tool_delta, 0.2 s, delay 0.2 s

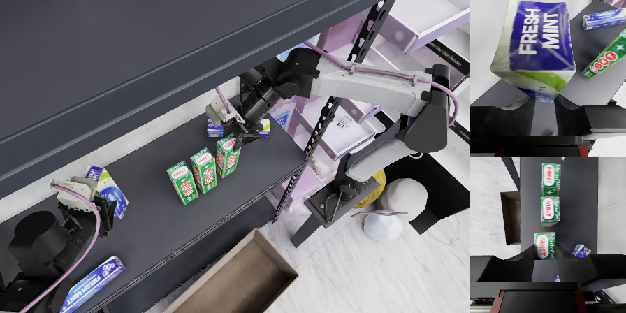R -11 594 356, -64 66 -39, -58 -9 81, 37. L -305 639 218, 12 39 91, 98 7 -16, 33. Camera 795, 0 88 47, 100 0 0

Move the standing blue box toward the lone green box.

R506508497500502502463 L517531487457508520467
